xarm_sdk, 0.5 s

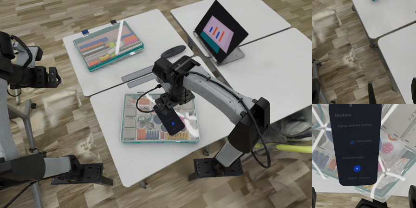R 227 -113 171, -2 0 -100, 47 -88 -1, 98. L 283 357 305, 47 0 -88, 1 -100 0, 98. Camera -95 -18 830, 45 -3 -89, -5 -100 1
right.set_servo_cartesian([226.5, -112.5, 170.9, -179.5, 0.8, 28.3])
right.set_gripper_position(850)
left.set_servo_cartesian([283.1, 357.0, 305.3, 179.9, -27.9, 0.5])
left.set_gripper_position(850)

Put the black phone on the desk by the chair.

right.set_servo_cartesian([229.5, -101.3, 159.9, -179.9, 0.4, 27.9])
